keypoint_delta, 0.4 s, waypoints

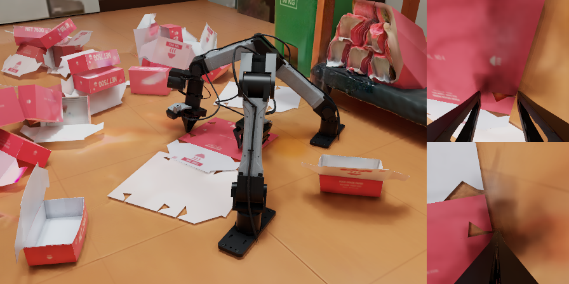R -98 722 1418, -18 97 -15, -72 -3 69, 0. L 115 713 1257, -14 99 1, 84 13 -53, 60. Camera 736, 0 48 88, 100 1 0

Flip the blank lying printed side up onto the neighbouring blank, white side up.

R503507499509501500509502500 L493486506505501503496498505
